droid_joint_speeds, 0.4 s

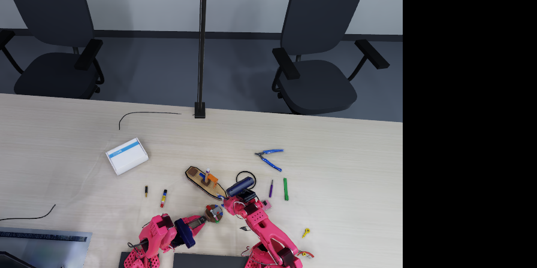R joints -34 -33 45 44 -81, 183 -79 85, 48 30 -83, -62 78 -8, 3. L joints 57 25 80 -80 93, 123 15 18, 51 -74 -43, -83 -56 0, 19. Camera -105 24 878, 57 0 -82, 4 -100 3

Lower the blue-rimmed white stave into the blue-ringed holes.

[-0.03, 0.05, 0.01, -0.08, 0.02, 1.00, 0.00, 0.00, 0.00, 0.00, 0.00, 1.00]
